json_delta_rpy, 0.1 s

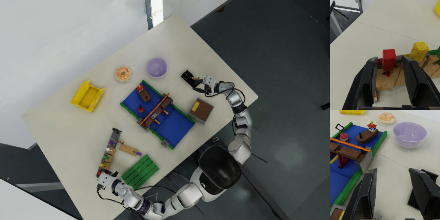R 384 -236 170, 76 50 -41, 55 -84 2, 41. L 321 413 131, 84 34 -42, 38 -92 1, 30. Camera 117 177 1215, 24 -18 -95, -61 -79 0

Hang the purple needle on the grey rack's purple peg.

{"left": {"position": {"x": -8.7, "y": -3.1, "z": 5.4}, "rotation": {"roll": 0.5, "pitch": 0.2, "yaw": -0.1}}}
